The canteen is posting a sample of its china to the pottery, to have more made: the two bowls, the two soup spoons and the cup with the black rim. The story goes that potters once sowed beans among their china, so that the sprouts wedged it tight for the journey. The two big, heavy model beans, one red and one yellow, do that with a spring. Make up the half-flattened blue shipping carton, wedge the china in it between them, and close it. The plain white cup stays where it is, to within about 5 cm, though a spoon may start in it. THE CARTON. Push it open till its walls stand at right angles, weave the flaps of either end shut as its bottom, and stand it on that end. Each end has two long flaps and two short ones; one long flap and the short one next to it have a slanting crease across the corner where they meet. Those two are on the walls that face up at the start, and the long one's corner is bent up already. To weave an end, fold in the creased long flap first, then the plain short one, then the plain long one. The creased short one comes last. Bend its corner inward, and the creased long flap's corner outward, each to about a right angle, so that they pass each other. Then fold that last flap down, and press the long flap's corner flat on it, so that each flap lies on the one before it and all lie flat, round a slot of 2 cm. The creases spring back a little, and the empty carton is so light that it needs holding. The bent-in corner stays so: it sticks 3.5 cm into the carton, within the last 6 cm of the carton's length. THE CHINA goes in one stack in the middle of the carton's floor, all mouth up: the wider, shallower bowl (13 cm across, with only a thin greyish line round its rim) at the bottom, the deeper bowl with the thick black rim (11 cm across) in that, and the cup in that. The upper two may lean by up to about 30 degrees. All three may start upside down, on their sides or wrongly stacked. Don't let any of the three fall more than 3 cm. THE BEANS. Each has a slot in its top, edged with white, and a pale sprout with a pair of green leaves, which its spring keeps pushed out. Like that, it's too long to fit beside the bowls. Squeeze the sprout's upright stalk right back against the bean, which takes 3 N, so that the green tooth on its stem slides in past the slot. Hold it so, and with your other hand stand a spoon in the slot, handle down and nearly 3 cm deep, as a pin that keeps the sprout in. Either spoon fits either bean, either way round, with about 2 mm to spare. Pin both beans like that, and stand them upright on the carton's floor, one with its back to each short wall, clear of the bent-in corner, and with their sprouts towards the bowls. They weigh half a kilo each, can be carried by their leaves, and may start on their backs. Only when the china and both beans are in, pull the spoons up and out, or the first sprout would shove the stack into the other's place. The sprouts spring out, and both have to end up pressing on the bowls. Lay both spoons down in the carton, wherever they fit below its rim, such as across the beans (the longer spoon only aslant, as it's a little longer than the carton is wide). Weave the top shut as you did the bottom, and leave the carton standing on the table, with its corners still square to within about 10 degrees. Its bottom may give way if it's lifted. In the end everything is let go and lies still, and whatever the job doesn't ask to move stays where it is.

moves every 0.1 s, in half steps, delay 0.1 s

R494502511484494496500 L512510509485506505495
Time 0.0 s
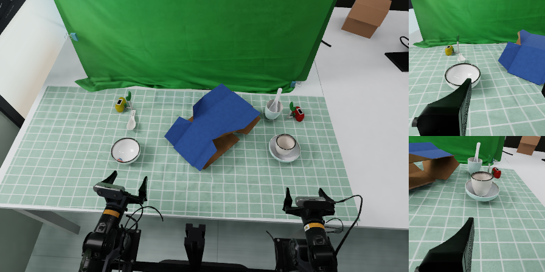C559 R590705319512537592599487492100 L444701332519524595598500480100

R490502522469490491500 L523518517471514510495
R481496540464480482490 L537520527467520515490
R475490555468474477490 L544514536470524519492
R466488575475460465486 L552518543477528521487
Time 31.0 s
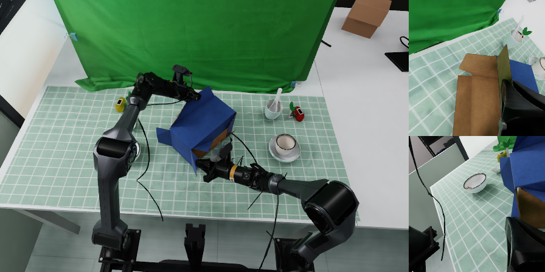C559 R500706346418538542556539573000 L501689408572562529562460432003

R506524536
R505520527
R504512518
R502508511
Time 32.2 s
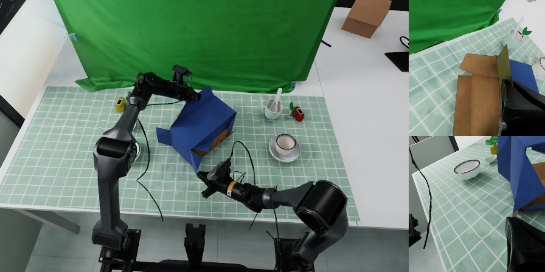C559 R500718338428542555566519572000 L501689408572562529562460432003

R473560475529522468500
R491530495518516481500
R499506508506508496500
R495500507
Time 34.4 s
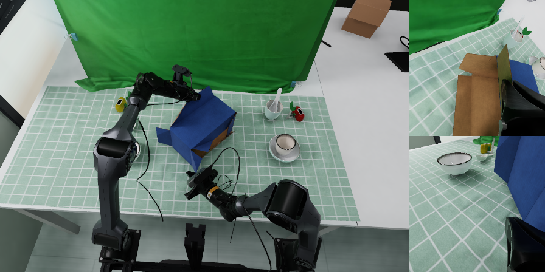C559 R492724344439542568575500567000 L501689408572562529562460432003

R562522527
R556516538
R547512545
R531512554
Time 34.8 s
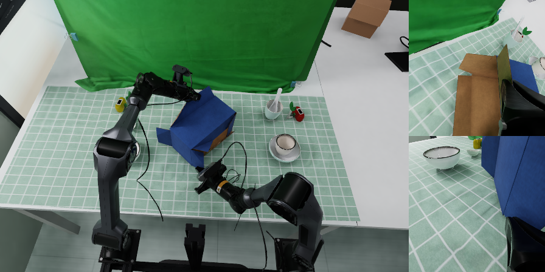C559 R501727351439543567574500567000 L501689408572562529562460432003

R520510561
R503506567
R494500573499504502500
R498498557499506502500 L507504494
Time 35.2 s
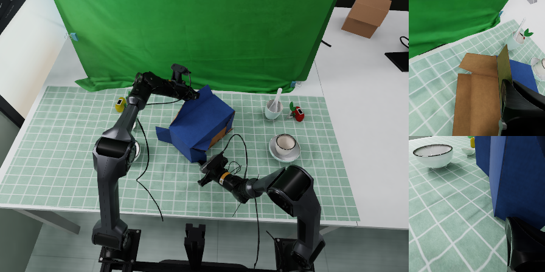C559 R501729359438544565572499569000 L500689410572562532563462432003

R503494537499506502500 L510504491
R536498490497506501500 L510504491
R566500454497506501500 L510504491
R574480444499508502500 L510504491
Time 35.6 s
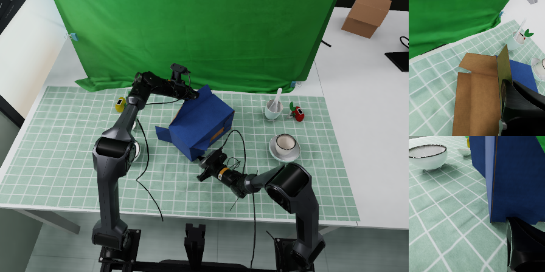C559 R504729359439545565573499568000 L500689409572562530562461433003

R563456446500510504500 L504502495
R540418472502516505500
R525392490502520505500
R516386497501520503500
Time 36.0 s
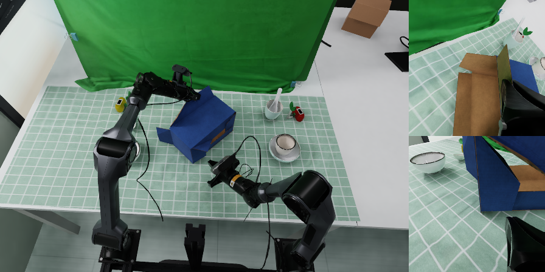C559 R512717353443541571578500562000 L501689408572562530562460432003

R516388497498520499500
R504408508496516499500
R493426514496512499500
R475460527496506499500
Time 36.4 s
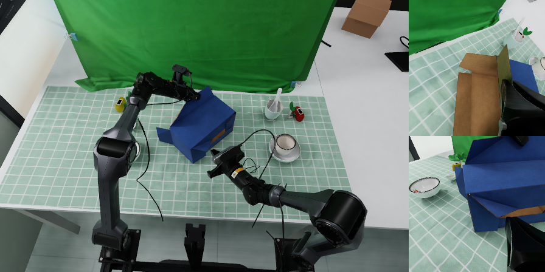C559 R513700356451539578585500553000 L501689408572562530562460432003

R463482536
R464516517
R473544492
R477558481
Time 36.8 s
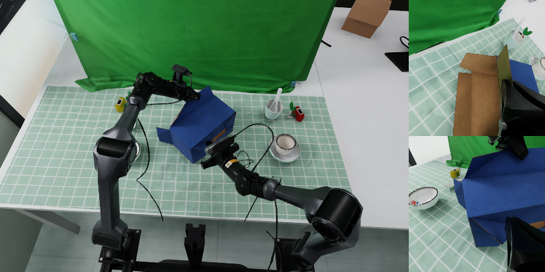C559 R508699360452540578585499553000 L501690408572562530562460432003

R477556483
R473556492
R471554498
R467550507
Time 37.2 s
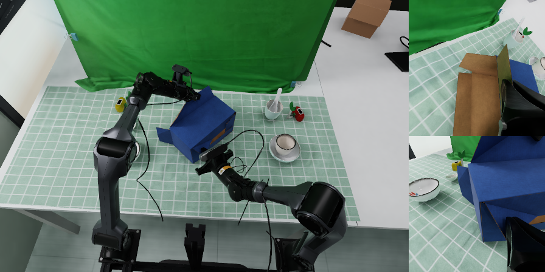C559 R504709358453541578585499552000 L501690408572562530562460432003

R461542513
R471526510
R482518502
R509510476
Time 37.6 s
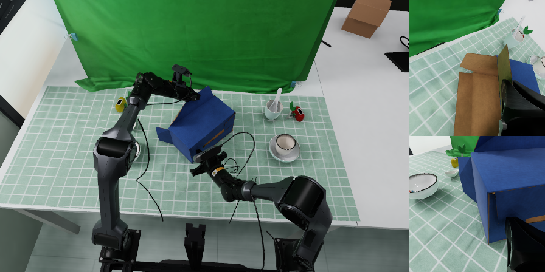C559 R500714360453541578586499552000 L501690408572562530561462431003

R529504455
R546504440
R551500436
R533494457
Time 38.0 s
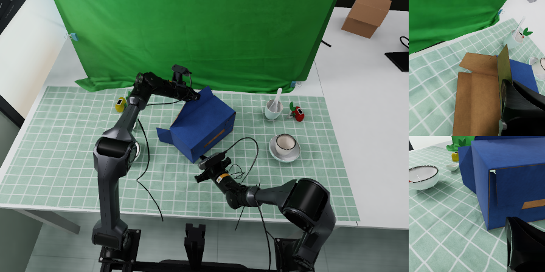C559 R506716353453542578585499552000 L501690408572562529562460433003

R517492477
R505492491
R502494494
R502496494
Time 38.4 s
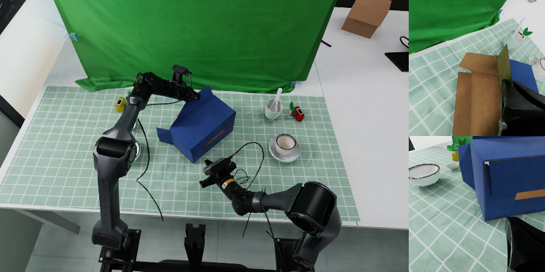C559 R508715351453541578585499552000 L501690408572562529562460433003

R500496494
R500496494
R502496494
R502496494
R502496494
R502496494
R502496494
R502496494
R543488475491498497500
R585478455481496489500
R615472453474496484500
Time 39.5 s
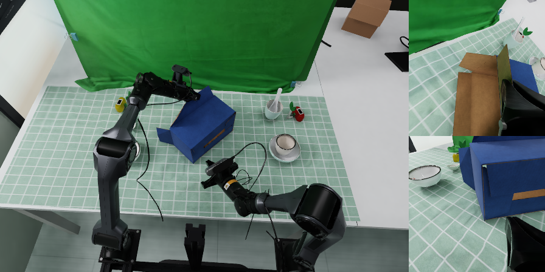C559 R513711347452543577585501553000 L501690408572562529562460433003

R627474462472498483500
R631468474473502486500
R631464480475504487500
R624460486477506487500
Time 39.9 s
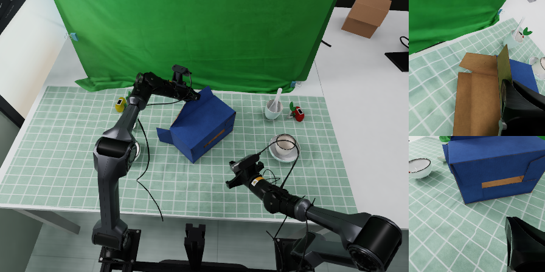C559 R536703344457555572587502550000 L501690408572562529562460432003

R617458490479506488500
R610450496483506489500
R606446496485506490500
R604444496483508494500
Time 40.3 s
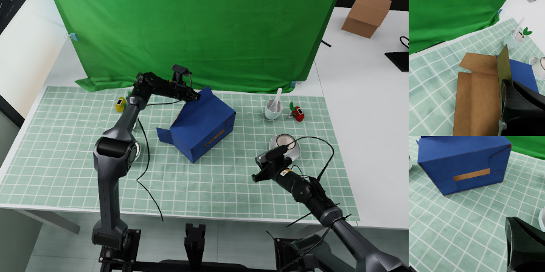C559 R556695344466564569590501543000 L501690408572562529562460432003

R604444496483510494500
R610442492487514495500
R615440489489518496500
R573460488492510497500 L520484482511498510498
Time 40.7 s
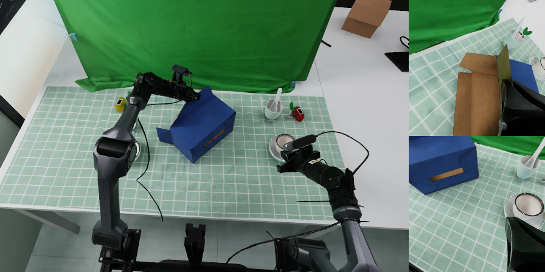C559 R577685345477569568595500532000 L501690408572562529562460432003

R529480491 L537470463522498521498
R500498494495496502500 L552462447530498528498
R495502496497496503500 L555458444534498530498
R494500498 L554464445536496528498
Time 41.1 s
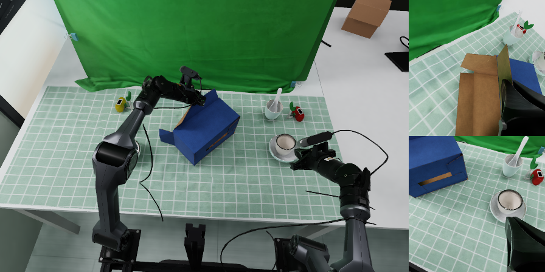C559 R581683344479570568595499531000 L509685400563568537565480427003

R494500498 L552468447535494528498
R494500498 L554476447535494528498
R494500498 L554482445535494528498
R494500498 L556492446535494528498
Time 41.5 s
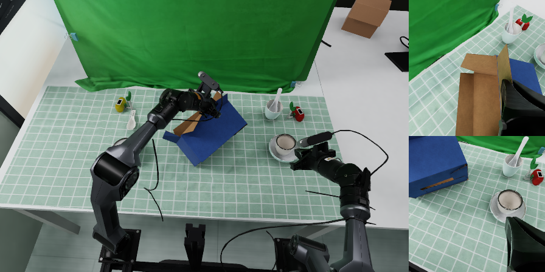C559 R581683344479570568595499531000 L518680389551569551566507425003

R494500498 L556498446535494528498
R496500499 L556506446530494524498
L556512446526494522498
L556520446518496515498
